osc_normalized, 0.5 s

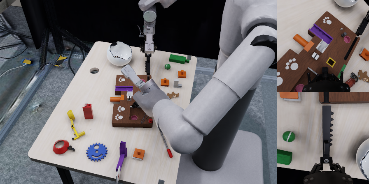R 398 -304 45, 1 -1 -100, 98 22 0, 18. L 361 33 42, 30 -50 -81, -61 -75 24, 0. Camera 167 853 984, 17 -67 -72, -97 -24 0

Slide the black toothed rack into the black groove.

[-0.013, 0.036, 0.004, -0.016, -0.001, -0.002, 1.00, 0.000, 0.000, 0.000, 0.000, 0.000, 0.000, 1.00]
